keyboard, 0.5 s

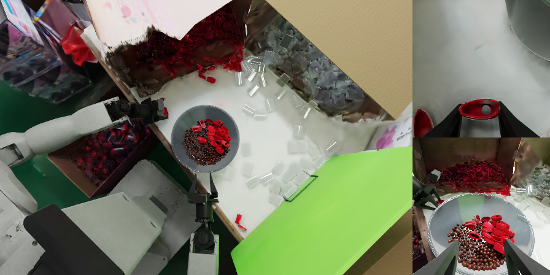R -19 1027 -30, -3 22 98, 99 -11 6, 50. L -187 1196 232, 69 72 6, 15 -6 -99, 40. Camera 1225, -1 99 11, 100 1 0

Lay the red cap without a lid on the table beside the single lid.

L> d6 f12 w1 x11
